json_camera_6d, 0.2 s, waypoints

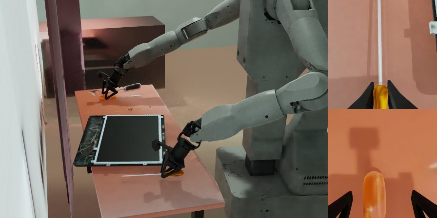R -327 -79 2332, -54 83 16, -31 -37 87, 74. L -1 246 1585, -54 78 31, -2 -38 92, 17. Base. Camera 877, 0 -92 -39
{"right": {"position": [-0.327, -0.079, 2.332], "rotation": [-0.781, -0.421, -0.461, -0.314, -0.372, 0.873], "gripper": 0.074}, "left": {"position": [-0.001, 0.246, 1.585], "rotation": [-0.840, -0.497, -0.220, -0.016, -0.382, 0.924], "gripper": 0.017}, "base": [0.000, 0.000, 0.000]}

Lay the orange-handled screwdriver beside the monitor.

{"right": {"position": [-0.331, -0.075, 2.333], "rotation": [-0.782, -0.420, -0.460, -0.312, -0.374, 0.873], "gripper": 0.074}, "left": {"position": [0.000, 0.249, 1.587], "rotation": [-0.840, -0.497, -0.220, -0.016, -0.382, 0.924], "gripper": 0.000}, "base": [0.000, 0.000, 0.000]}
